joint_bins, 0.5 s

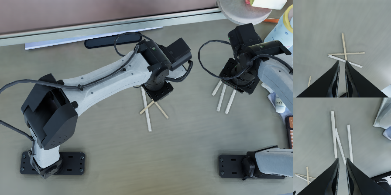R joints 15 86 57 -58 2 47, 251 -247 74, 6 -2 -100, -52 -85 -2, 19. L joints -54 116 92 -65 1 1, 227 -8 75, 0 -4 -100, -82 -57 2, 16. Camera 1 -1 856, 25 2 -97, 2 -100 -2

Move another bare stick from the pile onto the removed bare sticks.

128 128 128 128 128 128 51 124 138 124 141 127 108 40
